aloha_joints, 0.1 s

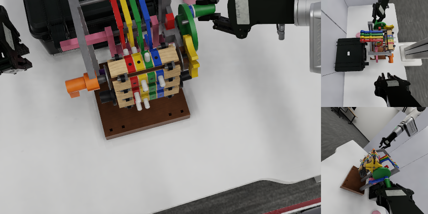R joints 24 94 -109 -55 -52 -52 25, 448 -101 240, 44 82 -37, 64 0 77, 20. L joints -67 -89 91 55 -59 -106 65, 420 182 284, 2 -17 -99, -100 0 -2, 18. Camera 110 69 822, 32 -9 -94, -27 -96 0
[-1.172, -1.549, 1.595, 0.968, -1.022, -1.848, 1.141, 0.29, 0.412, 1.642, -1.899, -0.952, -0.900, -0.906, 0.431, 0.33]

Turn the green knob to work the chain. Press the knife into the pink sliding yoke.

[-1.172, -1.549, 1.595, 0.968, -1.022, -1.848, 1.141, 0.27, 0.416, 1.653, -1.896, -0.928, -0.896, -0.915, 0.411, 0.12]
